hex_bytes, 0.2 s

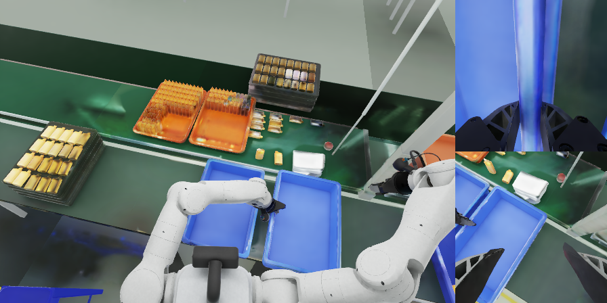R 570 829 439, -13 90 41, 95 0 31, 82. L 261 1181 466, 48 88 2, -86 46 22, 18. Camera 1285, 2 82 57, 100 -3 0

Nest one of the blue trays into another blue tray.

800800800800800800016801812814800800800FFF
